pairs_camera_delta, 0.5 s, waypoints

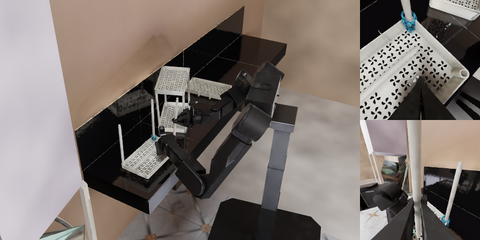R -27 3 2049, -92 14 -38, -39 -53 76, 10. L -84 163 2119, -15 38 91, 96 -16 23, 0. Base. Camera 1380, 0 -83 -56

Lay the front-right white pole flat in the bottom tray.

R: position x=+2 y=+18 z=+8 rotation rx=+3.2 ry=+3.1 rz=-4.8 grip=-10 | L: position x=-8 y=-37 z=-28 rotation rx=+5.4 ry=-0.5 rz=+1.5 grip=+41 | base forward=+0 left=+0 turn_left=+0.0
